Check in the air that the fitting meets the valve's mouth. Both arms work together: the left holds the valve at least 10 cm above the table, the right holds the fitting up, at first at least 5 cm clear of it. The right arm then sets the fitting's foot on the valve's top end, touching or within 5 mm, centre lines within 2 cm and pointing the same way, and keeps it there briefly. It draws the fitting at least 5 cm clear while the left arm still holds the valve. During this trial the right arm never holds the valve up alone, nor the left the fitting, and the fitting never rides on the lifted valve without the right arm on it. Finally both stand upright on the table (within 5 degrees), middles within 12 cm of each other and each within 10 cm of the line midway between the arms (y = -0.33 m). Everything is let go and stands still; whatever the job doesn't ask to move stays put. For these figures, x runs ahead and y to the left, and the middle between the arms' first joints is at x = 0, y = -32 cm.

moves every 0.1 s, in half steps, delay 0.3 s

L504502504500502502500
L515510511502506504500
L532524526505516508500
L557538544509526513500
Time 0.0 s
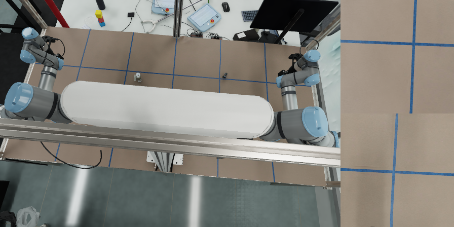C573 R713832418506600507600494495087 L298831440498600501600502495087

L587552560513536517500
L622566575520544521500
L659578584526552520500
L699588587531560516500
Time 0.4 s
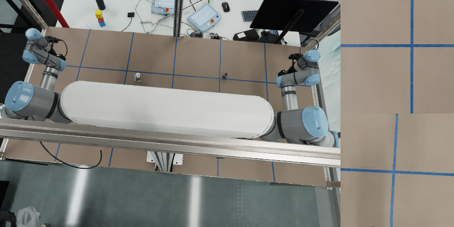C573 R713832418506600507600494495087 L301833443495600502599505489087

L739594582537564509500
L697572561530550504500
L728572547534552497500
L757572529537552489500
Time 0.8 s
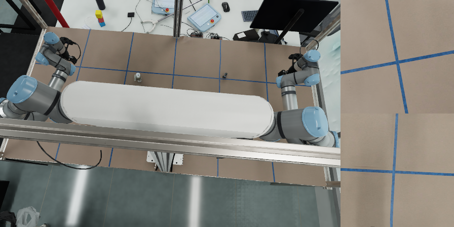C573 R713832418506600507600494495087 L315841451489599511595514473087

L712554516529542488500
L747556500533546480500
L775552475534546471500
L725538475526536474500
